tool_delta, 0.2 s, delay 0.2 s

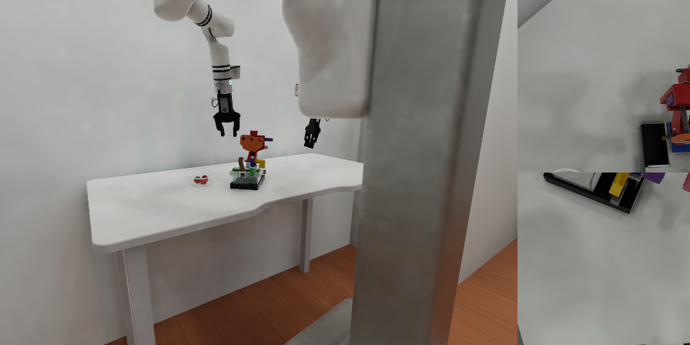R 198 144 1042, -21 98 -7, -25 1 97, 33. L -105 90 943, 6 97 24, 98 -1 -21, 38. Camera 273, 0 24 97, 100 0 0

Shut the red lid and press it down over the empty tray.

R500500500500500500501 L548563452501493499501
